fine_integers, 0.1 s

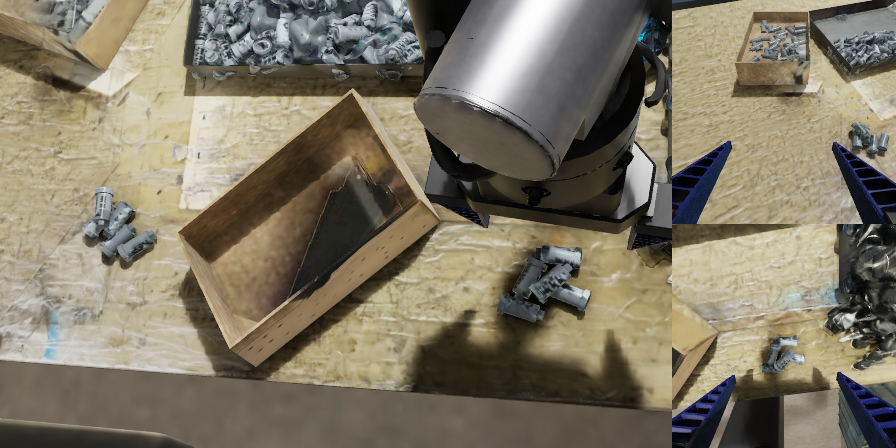R 310 -184 100, 0 1 -100, -15 -99 0, 103. L 342 413 138, 75 -32 -58, -39 -92 1, 103. Camera 157 -195 714, 24 27 -93, 7 -96 -26
31047,-18392,9993,-31275,2348,64,10340,34216,41269,13832,25825,-5107,13351,10340

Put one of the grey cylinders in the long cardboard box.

31120,-18491,8594,-31364,2123,24,6324,34197,40931,13737,26185,-4709,13242,6366
